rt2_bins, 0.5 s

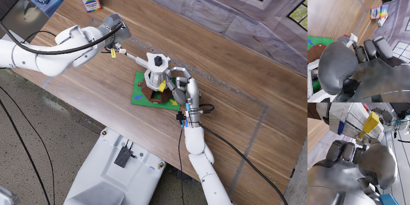R 576 -54 286, 6 99 15, -100 6 1, 11, tips -32 -156 233, -32 -175 235, -13 -152 139, 9 -147 136, 26 -157 126. L 590 182 276, 3 44 -90, 100 -6 0, 11, tips -32 149 233, -32 168 234, -12 143 142, 9 141 144, 23 151 131. Camera 318 -134 956, 20 11 -97, 48 -88 0

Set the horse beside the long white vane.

0 128 128 128 128 128 128 255 128 128 128 128 128 128 128 128 128 128 128 128 128 128 128 128 124 126 126 129 126 255 128 128 128 128 128 128 128 128 128 128 128 128 128 128 128
